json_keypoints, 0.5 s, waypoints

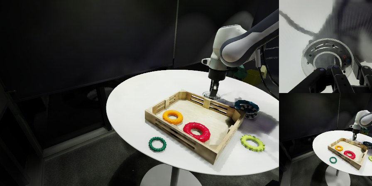R 638 -72 13, 0 1 -100, -57 82 1, 27. Camera 279 551 396, 77 -42 -48, -49 -87 -4
{"arm": {"points": [638.0, -73.2, 132.8, 651.3, -91.7, 12.6, 624.2, -53.1, 13.0]}}

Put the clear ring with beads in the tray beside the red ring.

{"arm": {"points": [638.9, -73.9, 140.6, 644.4, -81.3, 20.5, 632.8, -64.6, 20.7]}}
